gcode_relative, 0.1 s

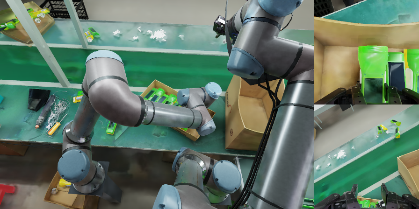R 397 -249 553, 65 1 -76, -38 -87 -33, 49. L 349 -191 34, 3 23 -97, 50 84 21, 40. Camera -176 -35 936, 57 3 -82, 7 -100 1

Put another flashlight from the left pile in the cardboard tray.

T1 G91 G1 X0.0 Y0.0 Z0.0 A0.0 B0.0 C0.0 S49.1
T2 G91 G1 X0.4 Y0.6 Z-0.7 A0.0 B0.0 C0.0 S0.0
